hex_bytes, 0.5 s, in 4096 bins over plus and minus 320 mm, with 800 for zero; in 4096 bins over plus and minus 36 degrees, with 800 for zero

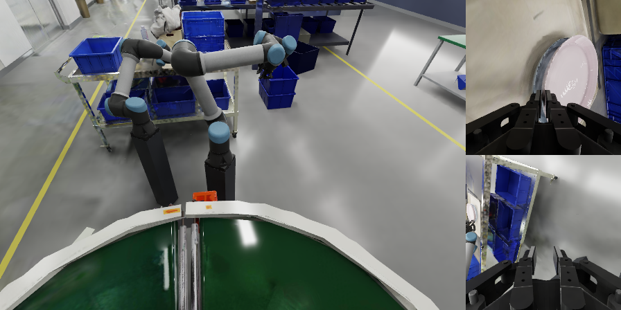R 165 568 1287, -36 75 55, 41 66 -63, 24. L -525 829 2168, 23 72 66, 26 -70 67, 6. Camera 976, 0 69 72, 100 -1 0

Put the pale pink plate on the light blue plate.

800800800800800800B827FE7FF802800800800FFF
